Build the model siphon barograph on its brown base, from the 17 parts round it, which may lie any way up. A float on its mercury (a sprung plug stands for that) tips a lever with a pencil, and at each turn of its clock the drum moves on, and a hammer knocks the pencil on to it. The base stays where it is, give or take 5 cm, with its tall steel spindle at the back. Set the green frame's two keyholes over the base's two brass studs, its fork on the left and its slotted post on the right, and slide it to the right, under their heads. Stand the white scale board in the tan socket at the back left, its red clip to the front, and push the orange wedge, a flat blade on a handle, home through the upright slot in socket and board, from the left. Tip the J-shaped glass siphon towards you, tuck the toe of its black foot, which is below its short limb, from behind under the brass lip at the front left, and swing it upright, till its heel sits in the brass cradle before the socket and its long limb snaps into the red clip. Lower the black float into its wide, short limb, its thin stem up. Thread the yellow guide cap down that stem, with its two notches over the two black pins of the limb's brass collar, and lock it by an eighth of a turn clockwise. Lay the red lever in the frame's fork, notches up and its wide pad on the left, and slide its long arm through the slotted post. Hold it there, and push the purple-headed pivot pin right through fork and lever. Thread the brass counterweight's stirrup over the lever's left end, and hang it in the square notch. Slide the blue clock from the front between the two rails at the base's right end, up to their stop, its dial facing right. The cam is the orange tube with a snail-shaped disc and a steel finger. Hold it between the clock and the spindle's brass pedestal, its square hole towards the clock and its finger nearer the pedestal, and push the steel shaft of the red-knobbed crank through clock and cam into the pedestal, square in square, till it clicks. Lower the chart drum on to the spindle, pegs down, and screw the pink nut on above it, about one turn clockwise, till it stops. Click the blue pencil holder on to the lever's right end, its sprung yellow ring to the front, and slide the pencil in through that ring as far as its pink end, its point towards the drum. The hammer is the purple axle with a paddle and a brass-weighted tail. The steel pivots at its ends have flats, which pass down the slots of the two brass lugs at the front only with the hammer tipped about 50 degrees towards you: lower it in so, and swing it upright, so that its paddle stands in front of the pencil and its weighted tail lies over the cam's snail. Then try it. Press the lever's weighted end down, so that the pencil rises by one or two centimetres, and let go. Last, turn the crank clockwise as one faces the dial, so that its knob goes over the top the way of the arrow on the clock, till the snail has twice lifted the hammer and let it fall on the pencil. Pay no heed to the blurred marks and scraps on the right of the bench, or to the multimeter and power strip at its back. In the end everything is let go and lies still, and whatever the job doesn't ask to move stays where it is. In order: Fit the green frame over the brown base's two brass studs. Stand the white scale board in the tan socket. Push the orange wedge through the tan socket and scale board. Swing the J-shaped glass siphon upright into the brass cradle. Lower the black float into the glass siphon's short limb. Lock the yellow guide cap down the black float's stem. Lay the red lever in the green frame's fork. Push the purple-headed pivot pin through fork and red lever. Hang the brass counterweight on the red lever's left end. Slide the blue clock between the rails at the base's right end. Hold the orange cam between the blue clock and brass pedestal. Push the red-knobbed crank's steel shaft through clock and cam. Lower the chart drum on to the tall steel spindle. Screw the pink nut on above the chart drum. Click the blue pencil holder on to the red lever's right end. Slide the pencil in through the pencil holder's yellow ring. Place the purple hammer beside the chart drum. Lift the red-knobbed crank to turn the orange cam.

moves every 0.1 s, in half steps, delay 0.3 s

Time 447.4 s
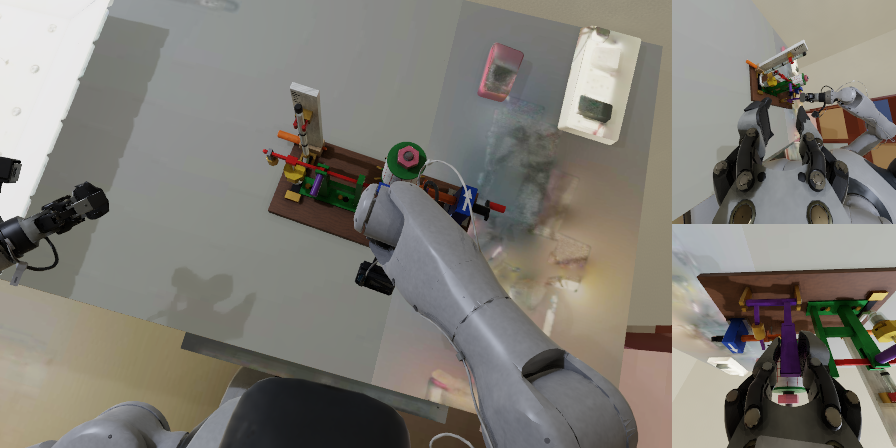C578 R524716295505598517406499533022e553615222 L404681299580524555544414474032e358663186

R502498508
R501498504
hold
hold
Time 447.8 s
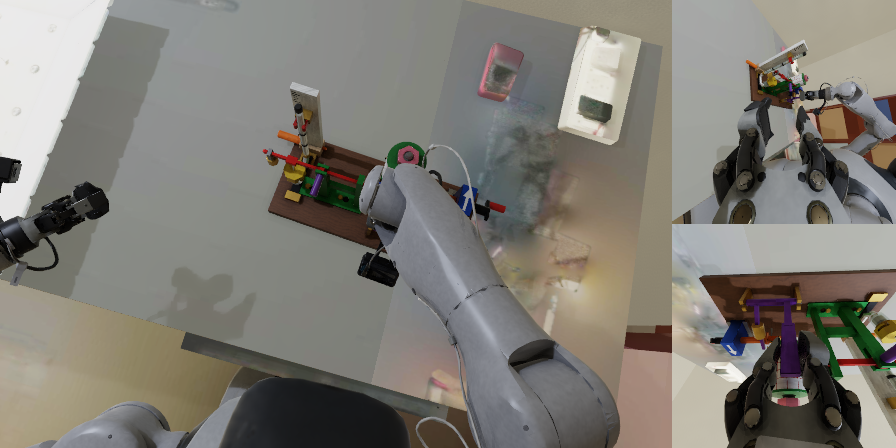C578 R525716297503599510406499534022e551617225 L404681299580524555544414474032e358663186

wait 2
R500498502500500500514
R500498502500500500510
R500500500500500500507
R499502496
R499502496
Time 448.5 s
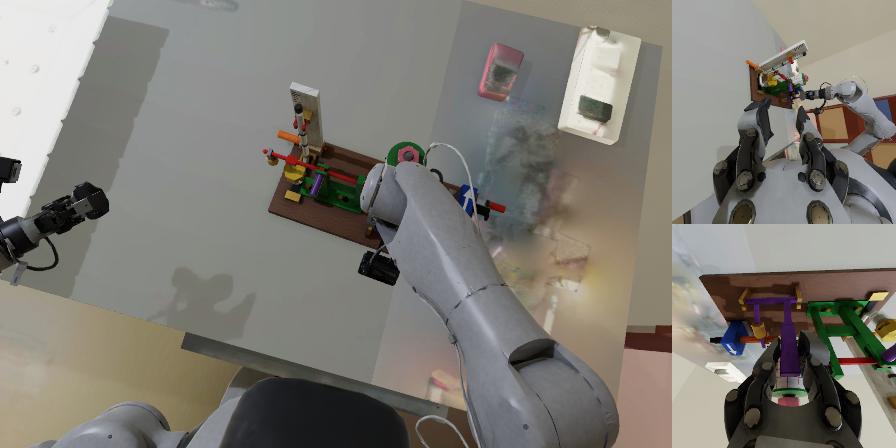C578 R525715297503599511406499534026e551617225 L404681299580524555544414474032e358663186

R499502496
R499502496
R499502496
R499502496
R499502496
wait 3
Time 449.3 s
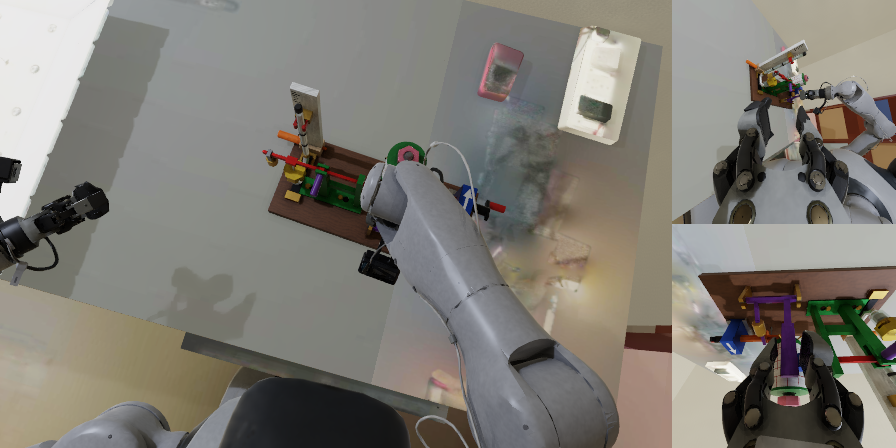C578 R525715297503599511406499534030e551617225 L404681299580524555544414474032e358663186

R498480498 L500500500502500500485
R497458497 L500500500502500500485
R500444498 L500500500500500500480
R498442498 L500500500500500500487
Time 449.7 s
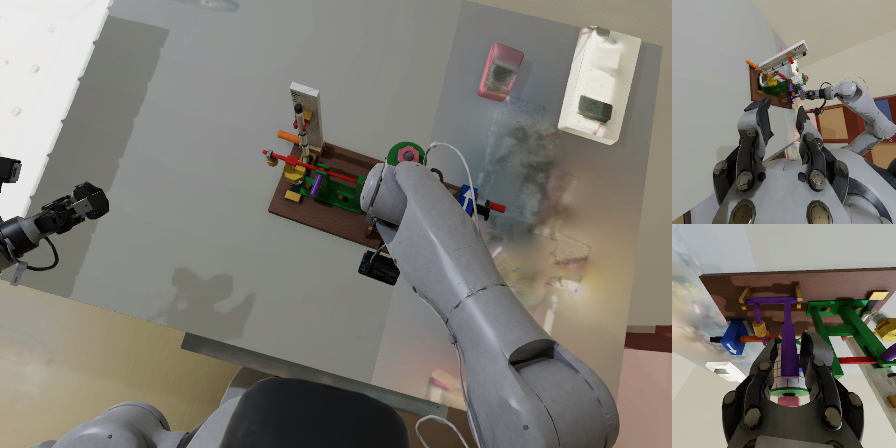C578 R525715297503599510406499534030e550617224 L404681299580523555544414473030e358663186

R502438498502502502500 L500500500500500500488
R503434497503504503500
R529446494505516511500
R551460489504526520500
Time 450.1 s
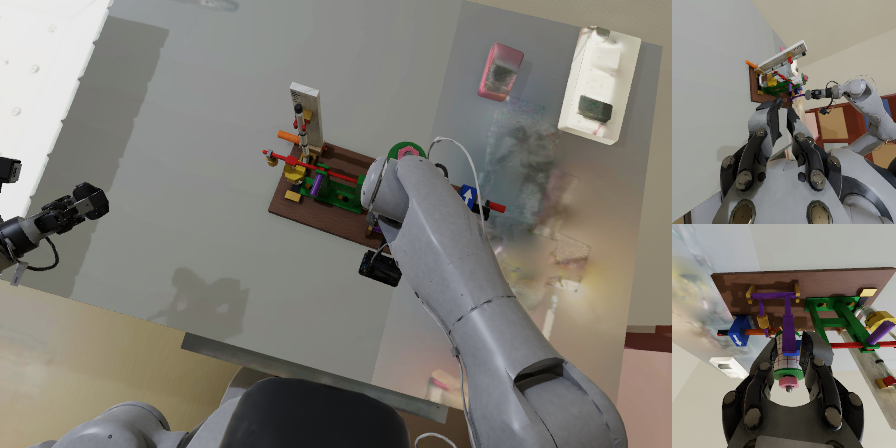C578 R525705295503599510406499534030e550613220 L404681299580523555543414473003e358663186

R563472486503530524500
R563478486504530526500e559488459
R561482487502530526500e553490460 L526506509498498502500
R561482487503530524500 L551510518
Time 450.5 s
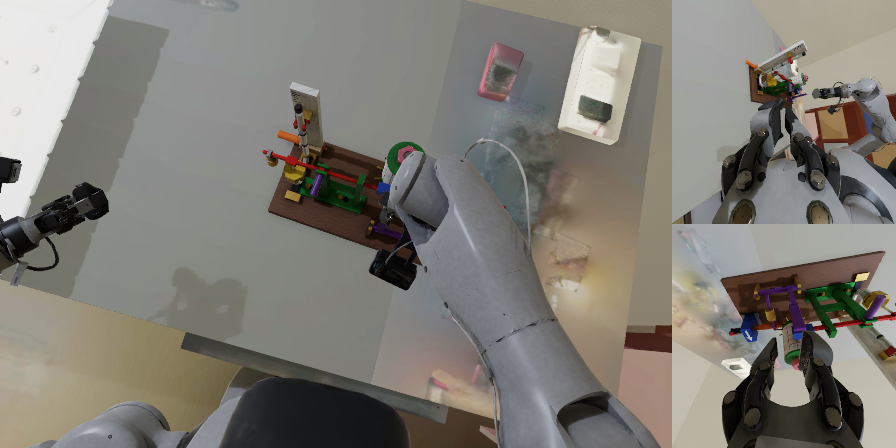C578 R531695294495599512411490545030e556609214 L404681299580523555543414473000e358663186

R553484489503528522500 L570514520492498512500
R546488488503526522500 L570518522484492520500
R533492493501520516500 L558506514489494517500
R537492492502520518500e525500474 L557506516487494517500
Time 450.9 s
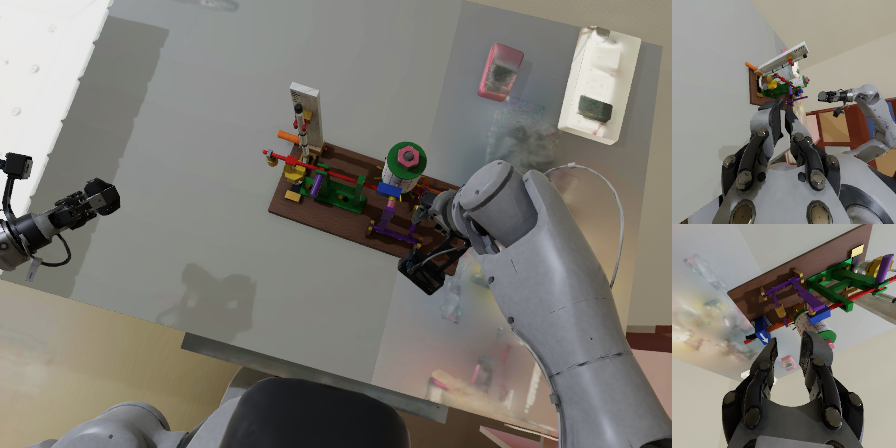C578 R542692291480597516425474562030e568608206 L410682302578526557546415476000e357663188

R543488491503526522500e528500467 L559514526480490523500
R538492494501520512500 L549504516489498515500
R533492493501518514500 L545504517486498513500
R539490491503524522500 L545514527478490521500
